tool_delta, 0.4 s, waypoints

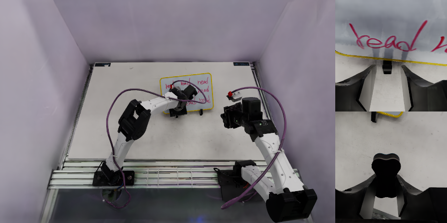R 273 786 424, -25 70 67, 94 1 34, 30. L 35 923 534, -10 91 41, 98 2 19, 40. Camera 952, -2 86 51, 100 2 0

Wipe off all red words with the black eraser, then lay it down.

R500500500499501500492 L501492466501498499506
